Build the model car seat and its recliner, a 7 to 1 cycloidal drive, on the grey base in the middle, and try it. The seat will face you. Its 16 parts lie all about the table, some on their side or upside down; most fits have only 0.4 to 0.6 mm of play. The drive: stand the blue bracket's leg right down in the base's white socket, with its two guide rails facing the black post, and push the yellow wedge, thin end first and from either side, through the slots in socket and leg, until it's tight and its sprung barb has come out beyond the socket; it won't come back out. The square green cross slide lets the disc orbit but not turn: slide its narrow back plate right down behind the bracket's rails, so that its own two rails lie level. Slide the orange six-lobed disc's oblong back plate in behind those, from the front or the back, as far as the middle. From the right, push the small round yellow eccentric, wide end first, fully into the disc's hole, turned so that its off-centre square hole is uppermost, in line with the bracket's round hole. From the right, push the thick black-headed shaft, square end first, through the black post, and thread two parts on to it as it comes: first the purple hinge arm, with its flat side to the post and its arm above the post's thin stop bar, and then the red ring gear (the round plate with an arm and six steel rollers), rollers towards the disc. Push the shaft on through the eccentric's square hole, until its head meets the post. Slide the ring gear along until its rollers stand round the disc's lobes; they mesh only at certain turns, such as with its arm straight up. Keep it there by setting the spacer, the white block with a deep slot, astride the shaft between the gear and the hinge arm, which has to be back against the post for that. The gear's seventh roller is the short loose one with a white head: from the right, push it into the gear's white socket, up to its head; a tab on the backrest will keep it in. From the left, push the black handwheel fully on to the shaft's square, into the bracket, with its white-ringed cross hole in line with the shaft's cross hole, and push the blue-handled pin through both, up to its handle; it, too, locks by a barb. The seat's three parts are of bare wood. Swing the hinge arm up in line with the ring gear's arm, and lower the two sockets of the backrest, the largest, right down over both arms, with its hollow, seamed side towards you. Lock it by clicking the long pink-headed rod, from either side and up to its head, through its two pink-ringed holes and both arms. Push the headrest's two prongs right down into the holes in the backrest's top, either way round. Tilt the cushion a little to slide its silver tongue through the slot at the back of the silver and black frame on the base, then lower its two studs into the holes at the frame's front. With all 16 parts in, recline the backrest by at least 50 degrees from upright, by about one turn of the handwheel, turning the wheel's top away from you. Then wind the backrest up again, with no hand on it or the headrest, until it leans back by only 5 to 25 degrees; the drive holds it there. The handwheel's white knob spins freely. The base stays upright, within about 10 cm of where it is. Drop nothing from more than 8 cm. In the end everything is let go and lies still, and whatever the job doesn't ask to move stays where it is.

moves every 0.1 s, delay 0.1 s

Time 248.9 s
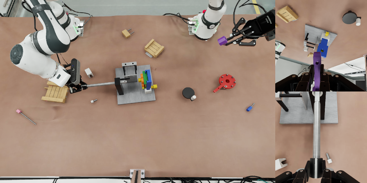C570 R423694329533594504512499401026e372570426 L597642359423563488533523408016e636569484

L464500501509487506490
L458501500511485507490
L468502501508488505490
L467503502509488505490
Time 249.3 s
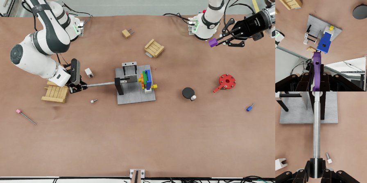C570 R423694329533594504512499401026e372570426 L585642359420558486539533414016e636569485

L466501501510487506490
L460501501511486507490
L470502502509489505490
L469504502509490505490e498501504
